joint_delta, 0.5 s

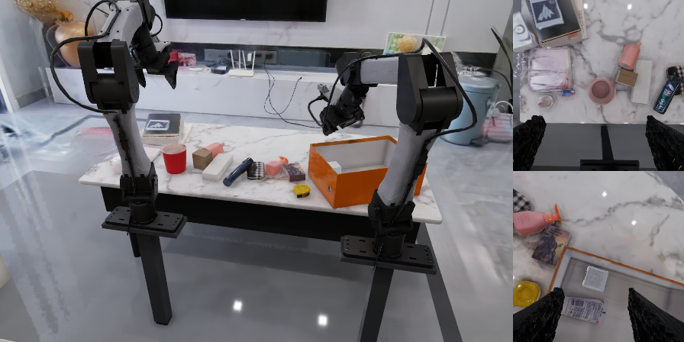R joints 23 80 66 -42 -2 -21, 331 -163 182, 50 25 -83, 65 -74 17, 60. L joints 12 78 99 -85 5 11, 273 357 305, 43 1 -90, 1 -100 -1, 94. Camera -706 -149 602, 85 18 -49, 21 -98 0

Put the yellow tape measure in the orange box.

R614539594317556360525
